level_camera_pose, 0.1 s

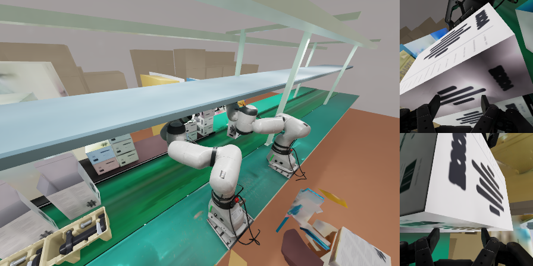R 108 505 1357, -81 52 27, -37 -81 45, 70. L -20 515 1265, 48 44 76, 53 55 -65, 71. Camera 790, 0 53 85, 100 -1 0
R527626589419552527463419545070 L495629566548544576553555435071

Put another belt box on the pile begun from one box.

R520625587416550523463418545070 L498626571550542576553555435070
